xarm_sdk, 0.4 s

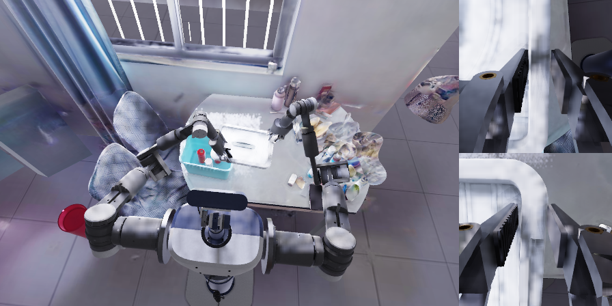R 609 -219 303, 22 12 -97, -8 -99 -14, 27. L 464 0 300, -1 -38 -93, -99 11 -4, 21. Camera -194 -41 1428, 52 3 -85, 9 -100 2
right.set_servo_cartesian([609.2, -218.5, 303.5, -171.9, -12.3, -6.2])
right.set_gripper_position(310)
left.set_servo_cartesian([463.6, -0.1, 300.1, -177.8, -22.1, -96.9])
left.set_gripper_position(238)

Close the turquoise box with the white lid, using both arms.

right.set_servo_cartesian([609.8, -198.7, 296.5, -172.0, -12.1, -5.7])
right.set_gripper_position(183)
left.set_servo_cartesian([464.4, 19.3, 290.7, -177.1, -22.4, -96.7])
left.set_gripper_position(111)
